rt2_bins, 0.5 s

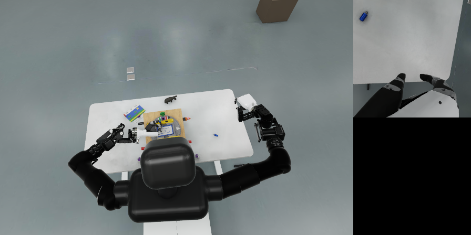R 489 -447 175, 29 23 -93, 93 15 33, 25, tips -3 143 198, -3 171 212, -20 118 166, -41 123 160, -62 131 156. L 423 39 162, 80 -59 -14, -59 -72 -37, 9, tips 14 125 199, 15 156 214, 27 115 170, 49 119 164, 70 124 158. Camera -108 -35 1151, 49 -3 -87, -8 -100 -1

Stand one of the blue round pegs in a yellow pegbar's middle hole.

0 128 128 128 128 128 128 171 128 128 128 128 128 128 128 128 128 128 128 128 128 128 128 131 128 121 128 128 128 255 128 128 128 128 128 128 128 128 128 128 128 128 128 128 128
